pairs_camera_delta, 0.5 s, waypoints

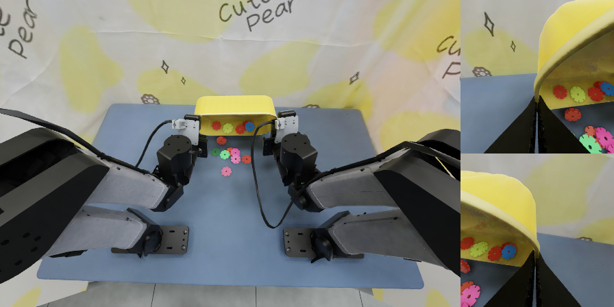R 133 -85 557, -10 -74 66, 99 -13 0, 4. L -106 -78 569, 10 -72 69, 99 12 -2, 3. Camera 561, -1 -45 -89

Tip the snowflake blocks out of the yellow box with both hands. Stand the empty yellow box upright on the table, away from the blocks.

R: position x=+3 y=-61 z=-19 rotation rx=+14.7 ry=+0.0 rz=+1.6 grip=-4 | L: position x=+7 y=-67 z=-22 rotation rx=+15.6 ry=+1.2 rz=-0.7 grip=-3
